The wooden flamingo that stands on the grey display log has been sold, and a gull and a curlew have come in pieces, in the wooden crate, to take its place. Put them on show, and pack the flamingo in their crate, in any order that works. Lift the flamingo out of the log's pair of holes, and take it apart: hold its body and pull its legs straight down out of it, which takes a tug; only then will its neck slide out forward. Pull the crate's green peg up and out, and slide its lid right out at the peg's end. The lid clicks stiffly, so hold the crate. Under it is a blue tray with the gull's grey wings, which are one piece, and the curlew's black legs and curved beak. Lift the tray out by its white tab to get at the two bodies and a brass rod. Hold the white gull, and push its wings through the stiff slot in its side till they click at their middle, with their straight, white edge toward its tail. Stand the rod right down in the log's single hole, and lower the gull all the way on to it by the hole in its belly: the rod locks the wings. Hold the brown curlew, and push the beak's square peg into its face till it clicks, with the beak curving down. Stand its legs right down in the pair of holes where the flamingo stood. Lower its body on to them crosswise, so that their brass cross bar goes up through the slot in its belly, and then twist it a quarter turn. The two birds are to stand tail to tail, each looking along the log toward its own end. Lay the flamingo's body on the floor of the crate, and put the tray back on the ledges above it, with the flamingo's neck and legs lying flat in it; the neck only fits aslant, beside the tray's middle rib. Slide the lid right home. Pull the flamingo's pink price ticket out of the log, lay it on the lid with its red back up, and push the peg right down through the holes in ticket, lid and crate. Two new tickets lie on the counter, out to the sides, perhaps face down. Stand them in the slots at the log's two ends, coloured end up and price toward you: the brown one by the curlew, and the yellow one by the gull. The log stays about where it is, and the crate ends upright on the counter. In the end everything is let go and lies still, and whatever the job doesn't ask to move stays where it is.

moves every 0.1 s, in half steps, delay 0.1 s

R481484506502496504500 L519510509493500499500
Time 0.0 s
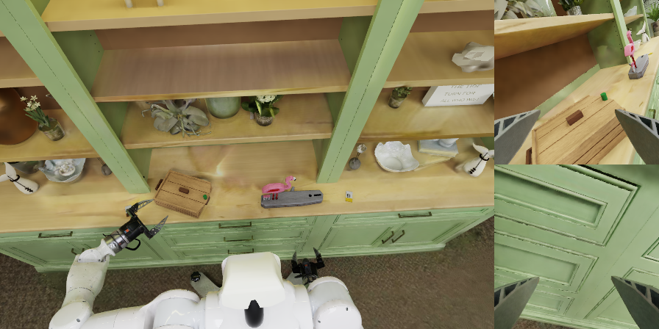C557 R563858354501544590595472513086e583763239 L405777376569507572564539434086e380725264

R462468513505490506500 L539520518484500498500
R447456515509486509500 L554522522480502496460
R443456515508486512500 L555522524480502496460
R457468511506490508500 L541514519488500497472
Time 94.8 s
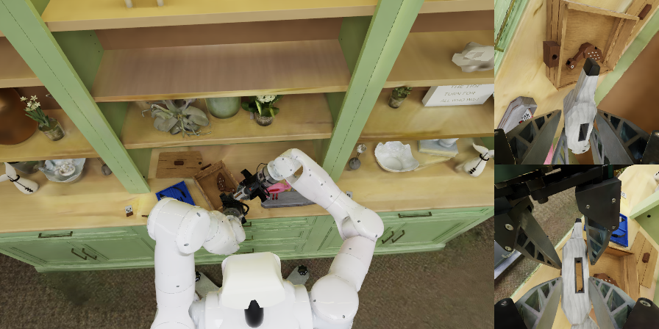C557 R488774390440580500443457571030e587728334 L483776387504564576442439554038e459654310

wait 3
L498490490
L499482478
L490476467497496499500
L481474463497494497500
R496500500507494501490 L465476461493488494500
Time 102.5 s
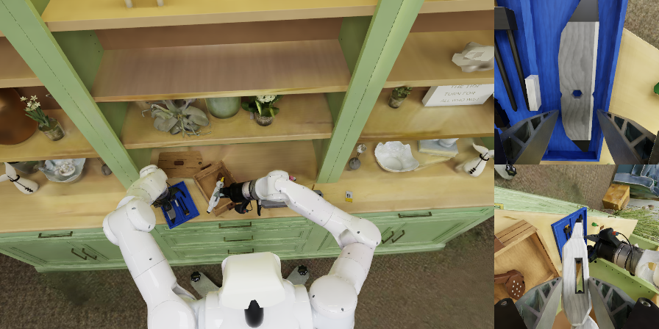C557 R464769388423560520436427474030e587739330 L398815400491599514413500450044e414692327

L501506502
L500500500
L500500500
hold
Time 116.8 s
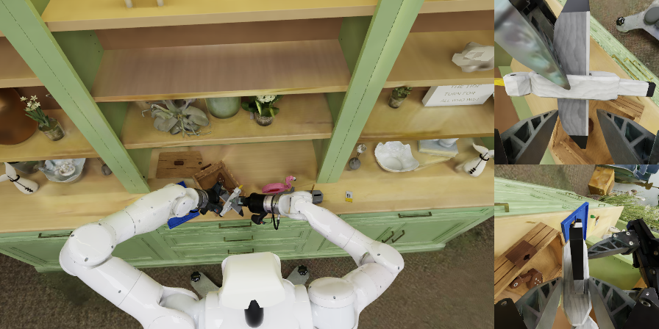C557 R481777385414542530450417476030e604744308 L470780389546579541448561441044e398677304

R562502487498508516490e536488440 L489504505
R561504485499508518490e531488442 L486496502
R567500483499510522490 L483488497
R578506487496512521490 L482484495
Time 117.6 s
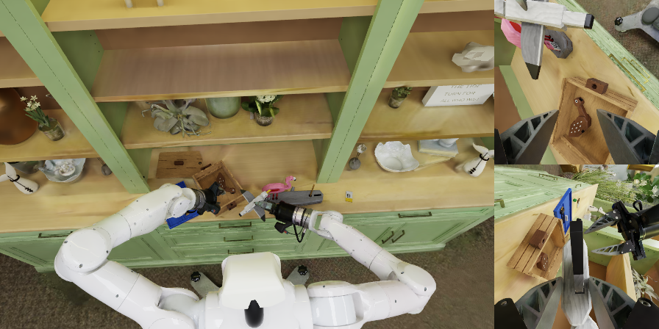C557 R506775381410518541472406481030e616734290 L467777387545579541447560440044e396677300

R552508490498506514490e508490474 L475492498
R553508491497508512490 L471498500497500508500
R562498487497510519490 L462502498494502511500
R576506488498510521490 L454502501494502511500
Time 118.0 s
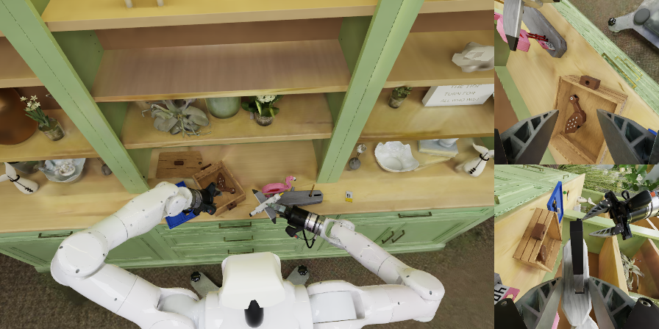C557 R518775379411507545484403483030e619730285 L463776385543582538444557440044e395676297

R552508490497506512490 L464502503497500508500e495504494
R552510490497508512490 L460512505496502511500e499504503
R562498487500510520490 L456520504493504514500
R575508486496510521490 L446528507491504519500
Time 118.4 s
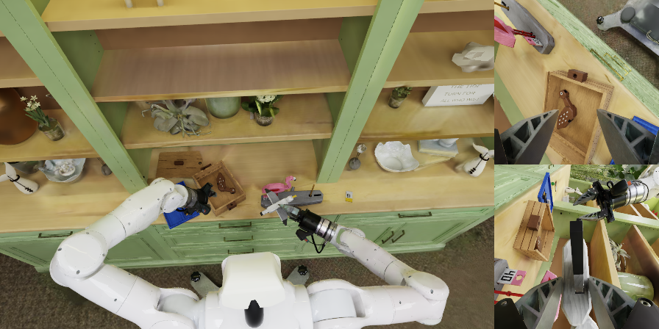C557 R530774377414496550495402483030e620727283 L457777384539586533439551440044e396675298

R552510490497508512490e499508483 L460522505493502514500
R551508492497508512490e498510481 L458526508493504514500
R564498491498510521490 L449534508490508518500
R577502490498512521490 L440540507488506523500
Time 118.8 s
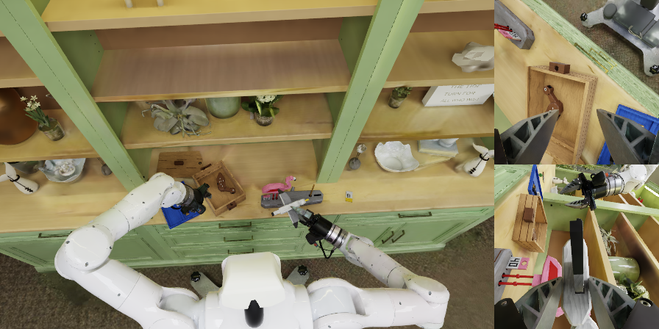C557 R544774375419484556508402484030e620728280 L448783385530592525430539441044e399675302

R549504491497506512490 L459526505491502515500
R546506504495508509490 L455530507492506517500e512512527
R559500515495512513490 L441540509488508523500e517518538
R557502514496510511490e496518486 L447538509489506520500
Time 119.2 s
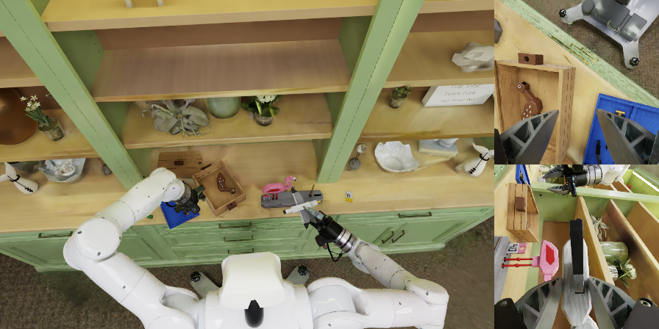C557 R553774375423479561515402485030e620729279 L441789385521596518423528442044e402676308

R547502531494510505490e497512488 L449536510489506520500
R547500551492514501490 L442538508488508523500
R538496546493512499490 L449534510491508519500
R526496552493508494490 L457526506493504514500
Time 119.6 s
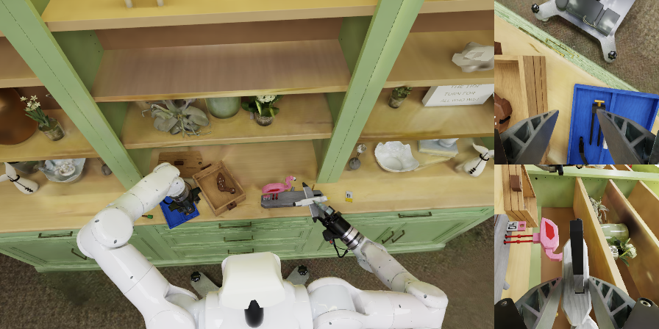C557 R563775382430480568517402489030e619730278 L432796386509599509417513446044e407678315

R519498562491508491490 L460522505493504514500
R520490563494510492490 L463520506495504513500
R512490541498506495490 L474514505495502509500
R508492532498504495490 L478508505496500506500
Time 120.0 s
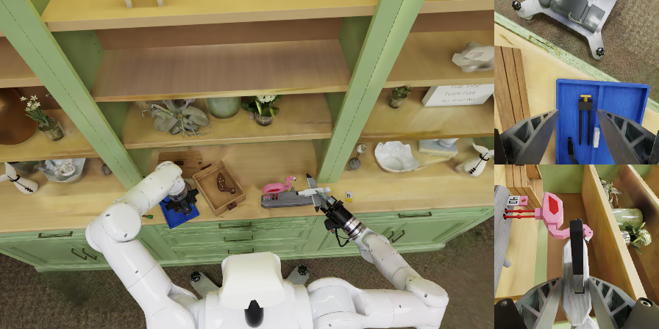C557 R567775393433488573511401494030e619730279 L426800386502600504414504449044e410681319

R508496532496504495490 L483506506499500507500
R507494530497504497490e497510499 L485506505
R507494525497502497490e497512497 L484504503
R507494521 L484504503
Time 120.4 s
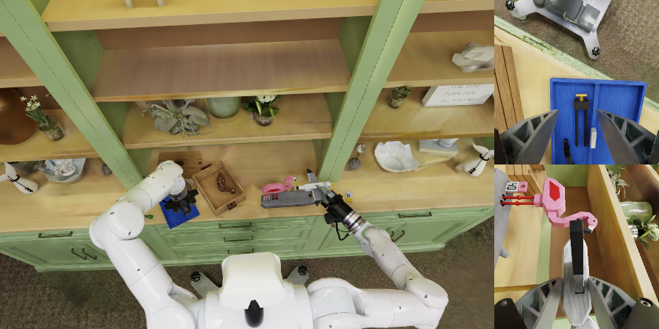C557 R569775399434493575507400497030e619730280 L425802386500600502414501449044e411682321

R507494515499502498490 L487502506500498504500
R504496514 L487500506
R502496514499502498490 L489500505
R502496514499504498490 L491500504
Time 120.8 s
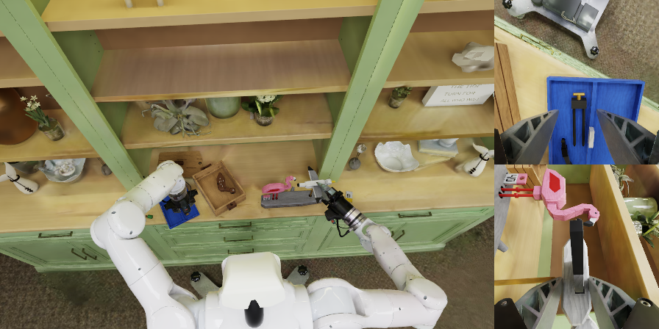C557 R570775402435495576506400499030e619731280 L424802386499600502414500449044e412682321

R502496514 L491498504
R500496509 L491498504
R502496504 L491498504
L491498504
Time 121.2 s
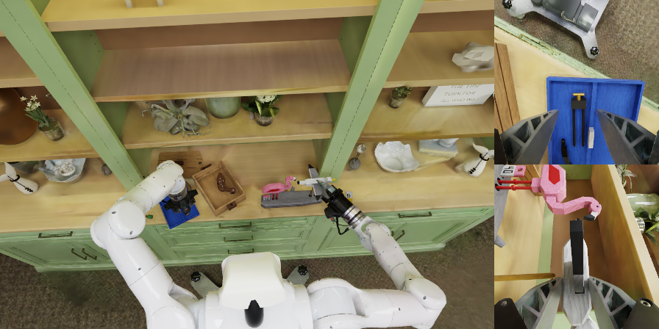C557 R570775404436496577505400499030e619732280 L424802386499600502414500449044e412682321

L491498504
L491498504
L493498503
L495500502
hold
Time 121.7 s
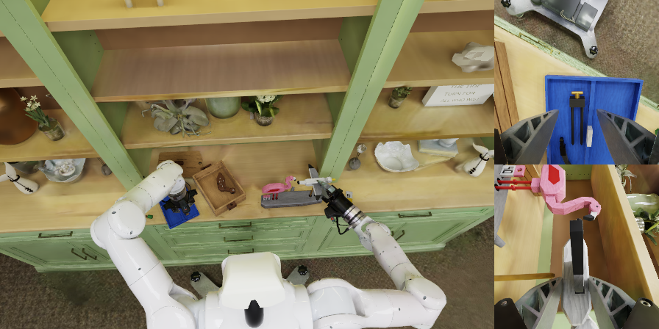C557 R570775404436496577505400499030e619732280 L423802387498600502414499449044e412682321

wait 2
R500500500497502499490
R501502502495506498490
R498504501494506496490
R495506498495506498490
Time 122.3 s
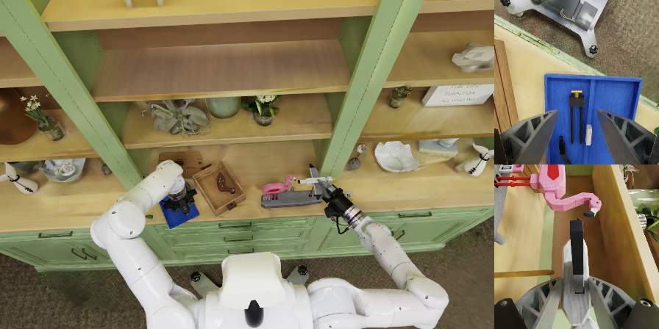C557 R571775404438498579504400501030e619730280 L423802387498600502414499449044e412682321

R496508500
R495512498
R497512499
R499512498
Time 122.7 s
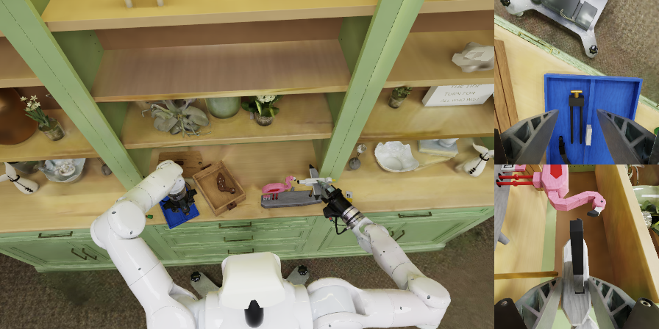C557 R570776404440500580504400502030e620729280 L423802387498600502414499449044e412682321

R499512498
R498512501
R498514501
R497516499
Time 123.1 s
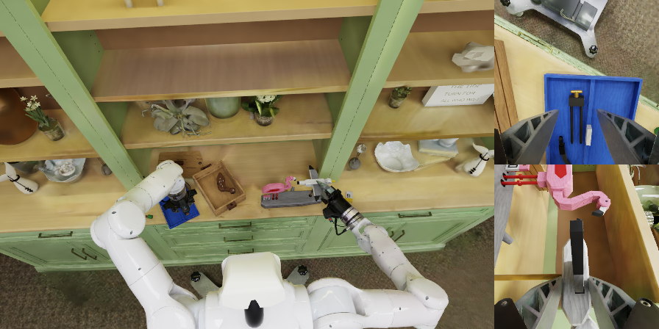C557 R570778404440500580504400502030e619731280 L423802387498600502414499449044e412682321

R499516498
R497516499
R498514501
R498514501
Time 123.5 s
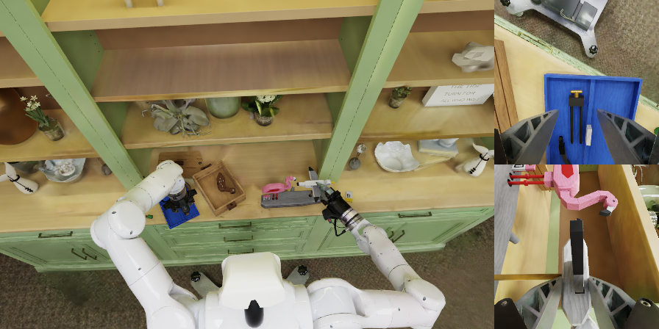C557 R570781404440500580504400502030e618734280 L423802387498600502414499449044e412682321

R500514500
R499514498
R497512499
R497510499
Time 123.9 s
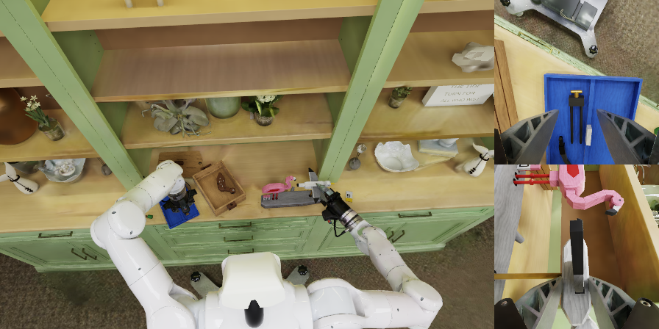C557 R571783404440500580504400502030e617736280 L423802387498600502414499449044e412682321

R497506499
R497504499
R497502499
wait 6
R498502501499500498514 L503500497508500503500
R498502501499500498508 L504502494515500509500
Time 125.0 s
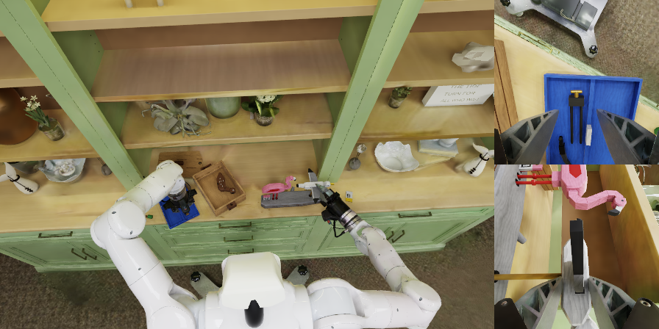C557 R570784404440500580504400502030e617736280 L422802387496600505414499448044e411681320

R500502500499500498507 L509502485518502511500
L510504484521502512500
R510500489 L513504481524502513500
R518502477 L514506478527502516500
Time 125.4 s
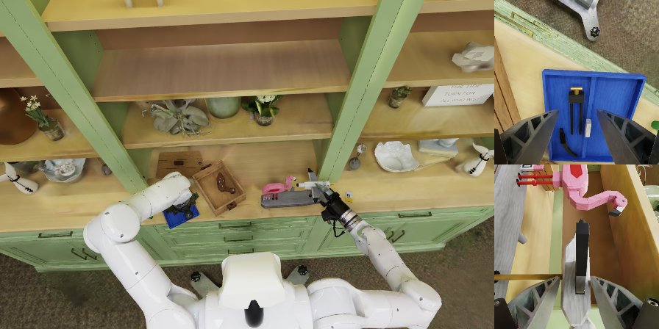C557 R571784403440500580503400503038e618735279 L423803386486597522415499448044e410678317

R514502467 L513506476527502516500
R506500464500504500500 L514508474524502515500e500500500
R483500462500506500500 L512506479518502511500e502504505
R462502460499506498500 L515508480513502509500
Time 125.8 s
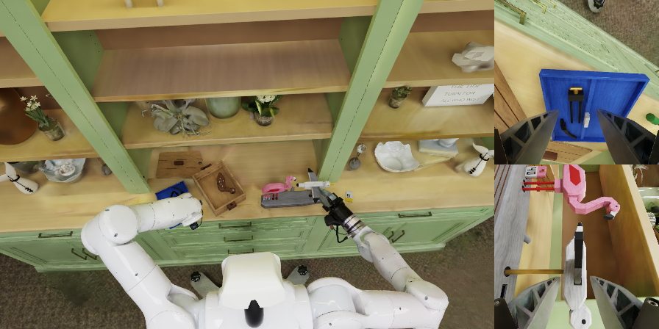C557 R573783398442500581503400502038e619730278 L424803384476589538415500448044e410676316

R439500466500506500517 L508504490510502507500
R428500476500508500518e499506483 L506506489504502505500
R431500483500506500510e496518477 L502502495
R433494487500506500500 L504502494
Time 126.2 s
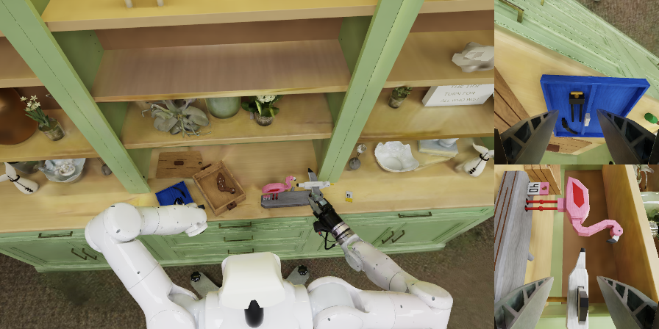C557 R561784392447500585502400501054e620727276 L426804382473585545414500448044e412677318

R431494492502508499500
R421492490501508502500
R448496493501506502500
R448492493501504502500e484542479
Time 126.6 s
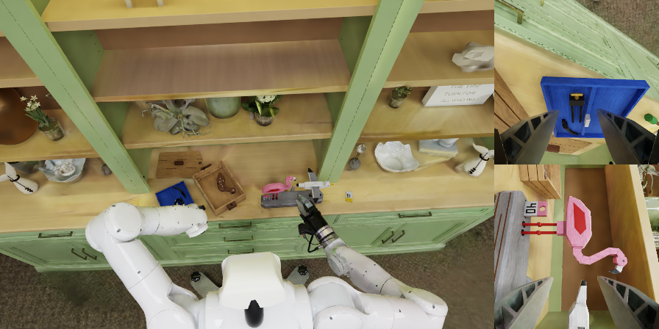C557 R548783391451500587501400501055e618734272 L426804382473585545414500448044e412677318

R444498492502508499500
R439492492502508504500
R458496495
R465494496500504500500
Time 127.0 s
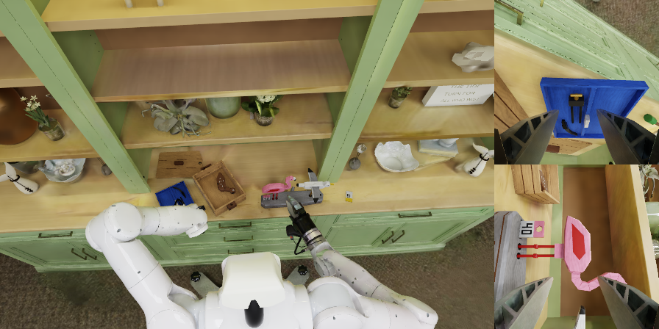C557 R537783389455499589501400500055e614743269 L426804382473585544414499449044e412677318

R470496496
R467496495501504502500
R477498497
R479500498
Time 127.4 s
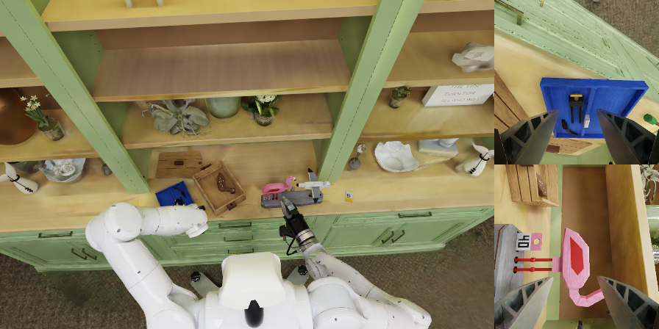C557 R531783388458499591501400500055e611747268 L426804381473585544414499449044e412677318

R487498499
R488498499500502500500
R488498499
R486500498500502500500
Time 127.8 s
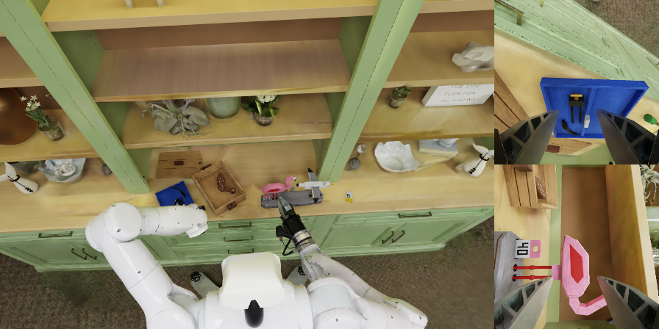C557 R529783388458499591501400499055e610749268 L426804382473585544414499449044e412677318

R487500499
R491500500
hold
hold
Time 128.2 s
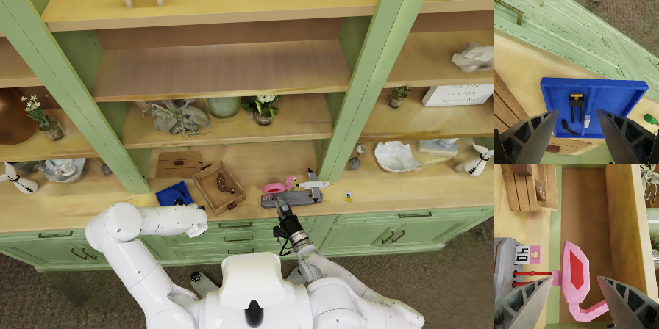C557 R527783388459499591501400499055e609751268 L426804382473585544414499449044e412677318

hold
L497504503502500499490
L496508506502500499490
L494514507500500500494
L491514509
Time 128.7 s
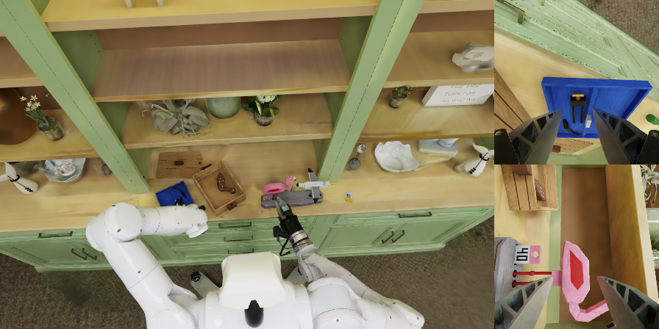C557 R527783388459499591501400499055e609751268 L426805382473585545414500449034e412677318

L494512507
L494512505
L494512507
L494510505
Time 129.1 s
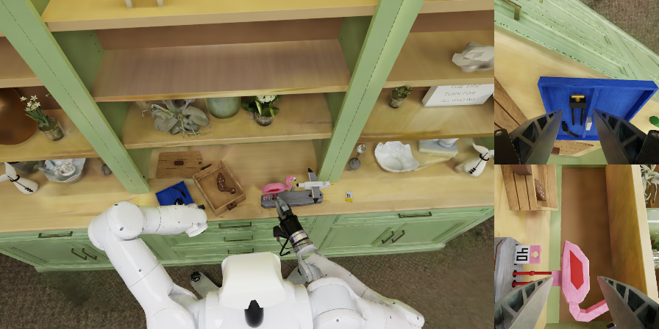C557 R527783388459499591501400499055e609751268 L425807384473585545414500449034e412679320

L494512505
L494514507
L494512505
L494512505
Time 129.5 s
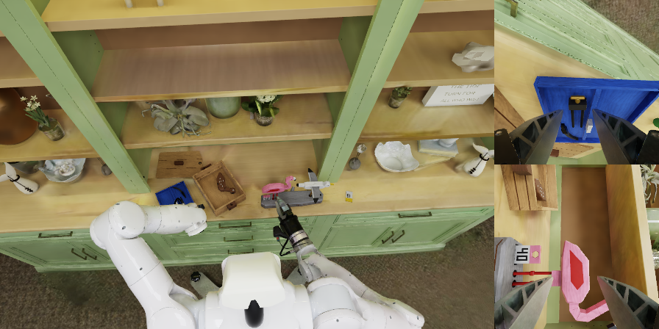C557 R527783388459499591501400499055e609751268 L424809385473585545414500448034e412681321

L494514507
L495512504
L495512504
L494514507
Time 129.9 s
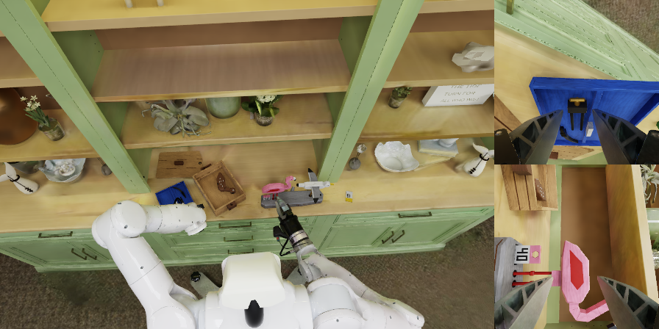C557 R527783388459499591501400499055e609751268 L423811386473585545414500448034e413682322

L495512504
L495512504
L496514506
L495512504
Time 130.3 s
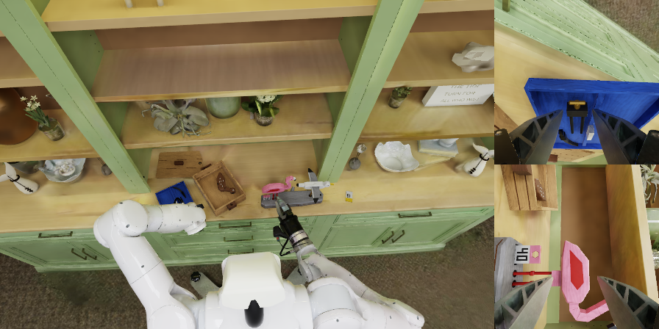C557 R527783388459499591501400499055e609751268 L423813388473585545414500448034e413684323

L499508503
L499508503
L501508502
L500508500
